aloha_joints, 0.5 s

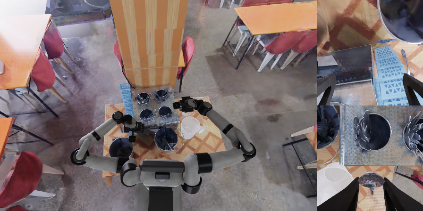R joints -65 70 -53 -122 13 17 -61, 449 -125 389, 21 39 -90, 92 25 32, 32. L joints 51 114 81 -133 13 -49 -82, 307 188 268, 1 1 -100, -2 100 1, 89. Camera -121 23 1398, 50 0 -87, 4 -100 2
[0.883, 1.996, 1.408, -2.326, 0.230, -0.851, -1.430, 0.99, -1.132, 1.230, -0.932, -2.131, 0.231, 0.305, -1.061, 0.36]

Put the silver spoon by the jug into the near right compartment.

[0.883, 1.996, 1.408, -2.326, 0.230, -0.851, -1.430, 1.00, -1.143, 1.147, -0.891, -2.091, 0.329, 0.382, -1.076, 0.00]
